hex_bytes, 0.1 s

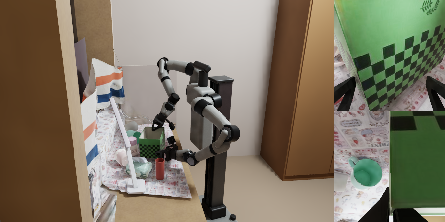R -88 779 1779, -53 84 9, -15 2 -99, 3. L -28 856 1627, -70 13 70, 71 0 71, 90. Base. Camera 930, 0 34 94, 100 0 0

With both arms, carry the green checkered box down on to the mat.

8337FA84F8067F9808FFF7A180181880C7FA808005800800800
